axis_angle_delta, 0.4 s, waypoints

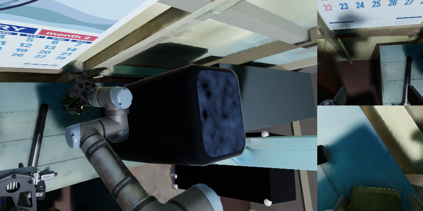R 602 -178 25, 17 22 -96, 89 -46 5, 87. L 375 134 427, 48 1 -88, 2 -100 0, 88. Camera 429 209 1044, 10 -64 -76, -7 -76 64

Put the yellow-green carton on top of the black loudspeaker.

right position: -0.1 0.0 -0.6; rotation: 0.90 -0.03 0.43 0.1
